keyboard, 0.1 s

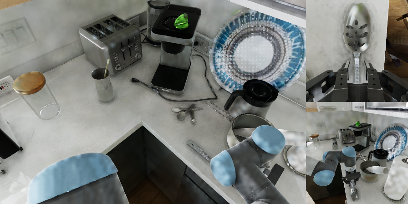R 312 732 237, 5 100 -5, -71 0 -70, 27. Camera 760, 0 77 64, 100 0 0

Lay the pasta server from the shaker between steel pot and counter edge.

> r7 s1 z34
